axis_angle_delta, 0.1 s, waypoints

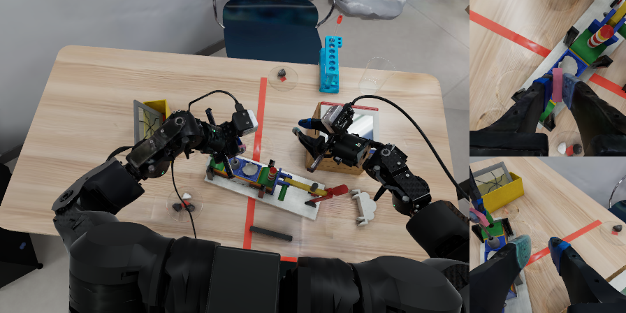R 356 -73 203, 48 82 -32, 86 -50 -1, 17. L 308 52 157, 26 -51 -82, -90 -44 -1, 8. Camera -6 22 863, 38 5 -92, 13 -99 0

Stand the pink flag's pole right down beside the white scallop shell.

right position: 0.0 0.1 0.0; rotation: 0.88 -0.41 -0.25 0.5; gripper: 1.9
left position: 0.1 0.0 -1.0; rotation: 0.55 -0.79 -0.26 0.7; gripper: 0.0
